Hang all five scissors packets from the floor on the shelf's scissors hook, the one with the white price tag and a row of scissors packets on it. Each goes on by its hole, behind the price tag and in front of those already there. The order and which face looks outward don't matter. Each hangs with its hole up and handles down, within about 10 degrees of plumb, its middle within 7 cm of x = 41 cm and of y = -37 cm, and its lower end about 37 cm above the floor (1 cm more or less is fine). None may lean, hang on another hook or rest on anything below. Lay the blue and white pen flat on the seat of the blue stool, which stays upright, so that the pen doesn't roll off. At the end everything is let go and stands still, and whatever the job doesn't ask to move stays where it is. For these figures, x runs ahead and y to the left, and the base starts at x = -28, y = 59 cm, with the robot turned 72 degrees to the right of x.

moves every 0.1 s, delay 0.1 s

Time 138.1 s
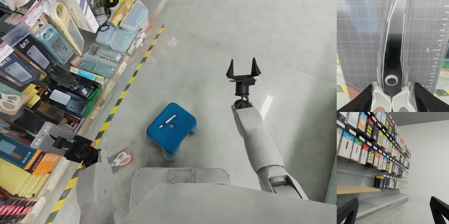C570 R581659372493446584599486499089e582649225 L383691281419550532536500593051e461642165 E500571

L478463523504504509490e497507512
L468466529503503510490e497512525
L469476531503500507490
L478483535503501504490
L479488532503501504490
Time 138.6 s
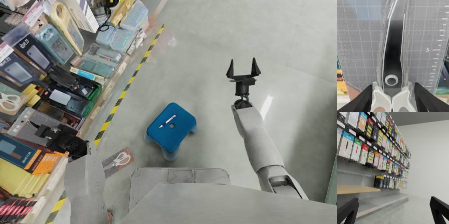C570 R581659372493446584599486499089e582649225 L372678292416539537540500592051e458644171 E500571

L483491519502500504490e503509523
L480490516502500504490e505509525
L478492519501499503490
L478495524501500502490
L471490524502501504490
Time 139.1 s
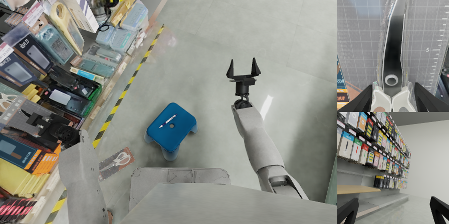C570 R581659372493446584599486499089e582649225 L363675302414535538541501591051e456648183 E500571

L466487521503500504490e487506528
L468491517502499504490e492506527
L470494516501499503490
L471496519501501503490
L470495516501501503490
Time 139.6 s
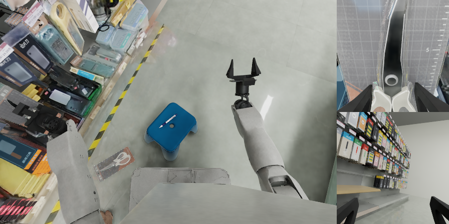C570 R581659372493446584599486499089e582649225 L348672311413531539541500591051e449650195 E500571

L471485511502499503490e488502520
L476479510502499502490e492502518
L485475509
L491474508
L492480506
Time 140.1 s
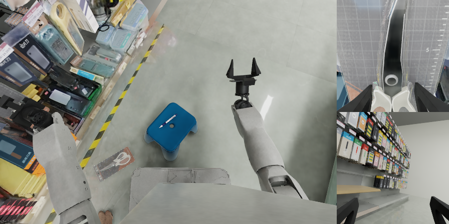C570 R581659372493446584599486499089e582649225 L337665315412529538540500592051e443650203 E500571

L492488506
L492495503
L493500502
L493502502e501501506
L493503503e501501507
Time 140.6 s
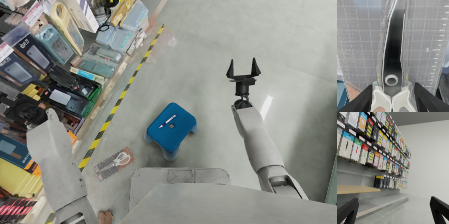C570 R581659372493446584599486499089e582649225 L334662317413529539541500591051e441650205 E500571

L494502502
L498501503
hold
L499497501
L499497501
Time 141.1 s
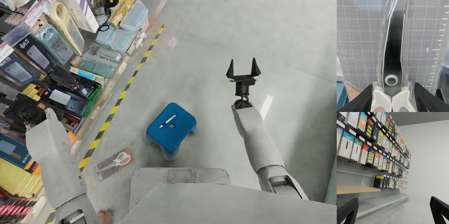C570 R581659372493446584599486499089e582649225 L332663318413530539540500591051e440650207 E500571

L499497501
hold
hold
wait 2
L498502501
L496503502
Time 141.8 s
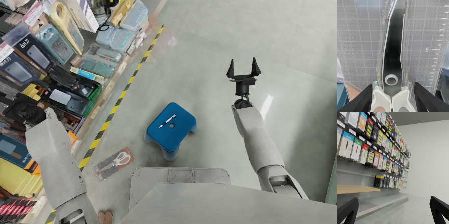C570 R581659372493446584599486499089e582649225 L332662318412528539540500591051e440650207 E500571

L495504502
L495504502
L495504502
L496504502
L495504502
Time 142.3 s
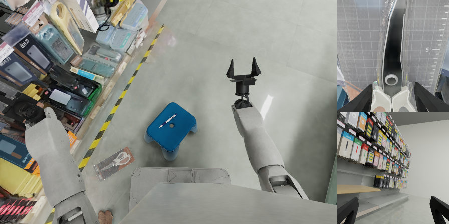C570 R581659372493446584599486499089e582649225 L330663319412528539541500591051e439650208 E500571

L494505502
L494506502
L494506502
L495505501
L497502500
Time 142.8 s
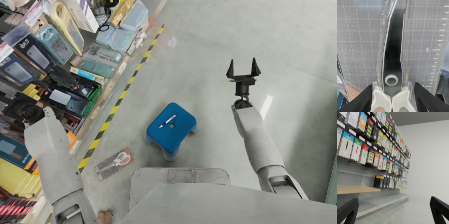C570 R581659372493446584599486499089e582649225 L328665321412528539541500591051e437650210 E500571

L498501499
hold
hold
L499502499
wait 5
L499501500500500501490
L497502501
L493503502501500503490
L491503504502501505490
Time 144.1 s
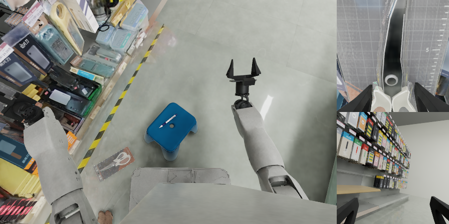C570 R581659372493446584599486499089e582649225 L326666321412527539540500591051e436649210 E500571

L488503505502501506490
L488503505502500506490
L489503505502499505490
L494502504501500503490
L495501503500500503490
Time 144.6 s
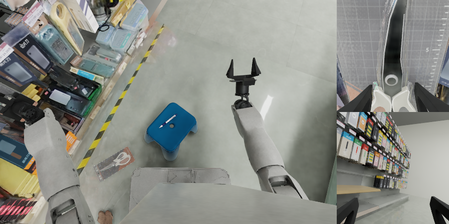C570 R581659372493446584599486499089e582649225 L321667323410518540541499591051e433649213 E500571

L495501503501500504490
L493502504501500504490
L493502504501500503490
L494501504501500504490
L497500503
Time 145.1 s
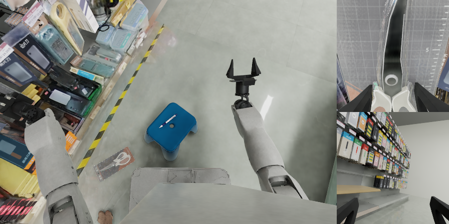C570 R581659372493446584599486499089e582649225 L318668324409513540541500591051e431648215 E500571

L499501501
hold
hold
hold
L500500500500500500517
L500501500500500500517
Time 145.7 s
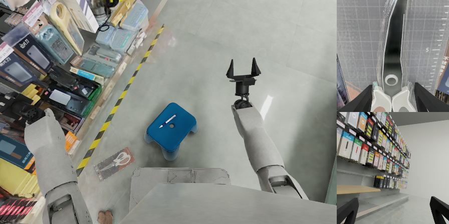C570 R581659372493446584599486499089e582649225 L317668324409511540540500591052e431648215 E500571

L500501500500500500514
L500503500
L500503500
L501503500
L500502500
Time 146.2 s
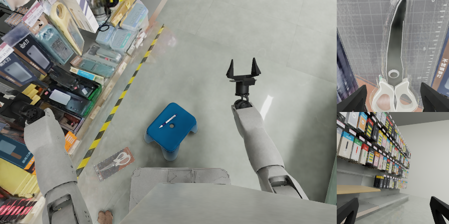C570 R581659372493446584599486499089e582649225 L317667324409510540540500591066e431648215 E500571

L504503498
L507502497
L515503493
L521505489
L530514483498500497500
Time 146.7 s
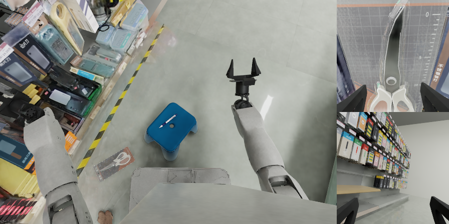C570 R581659372493446584599486499089e582649225 L319664324409508540541499591066e432648214 E500571

L534519480497501496500
L526516483497500496500
L523518482497500495500
L524521481497500493500
L528521479497500493500
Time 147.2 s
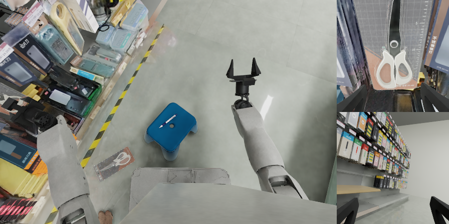C570 R581659372493446584599486499089e582649225 L332670317410516541541500591066e441650205 E500571

L520519483497500495500
L520521482497500494506
L524522481496500492506
L528522478496500492500
L520518484497499495500
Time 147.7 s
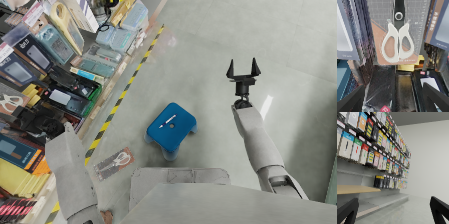C570 R581659372493446584599486499089e582649225 L342677309412526540541500591071e449650197 E500571

L521520484497500494500
L524521481496500493500
L528522478496500492500
L520519482497500494500e505497480
L522520483497500494506e503497479
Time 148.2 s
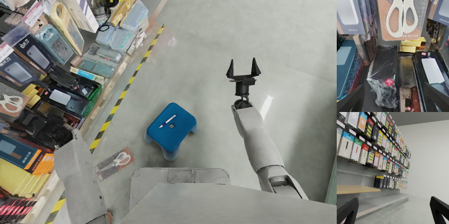C570 R581659372493446584599486499089e582649225 L353686302415537538541500591071e457650190 E500571

L523520481497500494506
L523520476496499493500
L517516482497500495500
L520520483497500493500e504496483
L523523482497499492500e503496482
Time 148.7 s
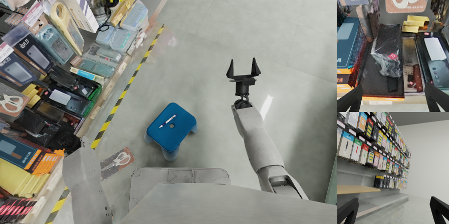C570 R581659372493446584599486499089e582649225 L365695294420549536541499591076e461648182 E500571

L524524480497499492500
L519530481498497490500
L516535483499495488500
L515534488500496489500e502500498
L513535491501495489500e498501501
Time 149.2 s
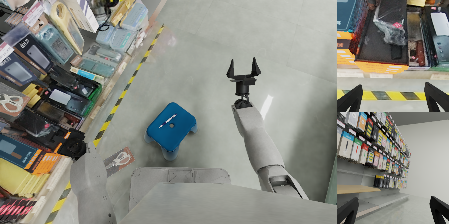C570 R581659372493446584599486499089e582649225 L374709286428563531535494593076e465647179 E500571

L509535492501494488500
L504531492501494490500
L507531493501493489500
L514535494501492487500e500503508
L516532496501494489500e496502505
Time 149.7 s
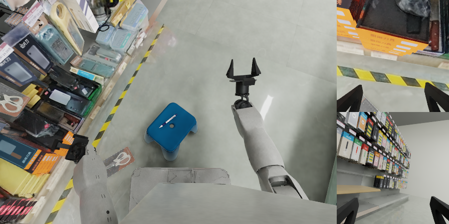C570 R581659372493446584599486499089e582649225 L376722283437573526524487596076e465648182 E500571

L512531493501493490500
L508531489501491489500
L507525492501492491500
L514527495501493490500e497502505
L520533493501491487500e496502506
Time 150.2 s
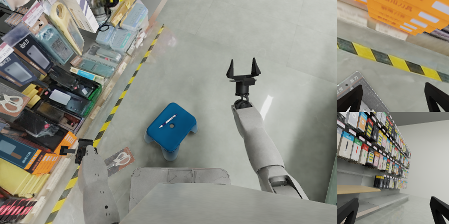C570 R581659372493446584599486499089e582649225 L382737279449584520507481598076e466649187 E500571

L513526491500493490500
L509523491500491491500
L512527490501489489500
L514523495501492491500e495502505
L519524493500492491500e495502502
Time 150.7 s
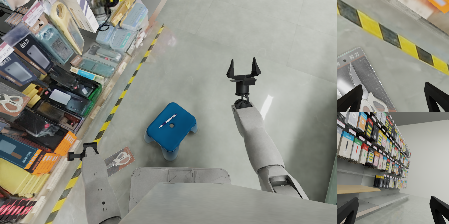C570 R581659372493446584599486499089e582649225 L388750275463592514488480597076e466650191 E500571

L520528489499490489500
L507521485498491492500
L511520489499491492500
L518522493501489489500e496502506
L516517498501492492500e492502502
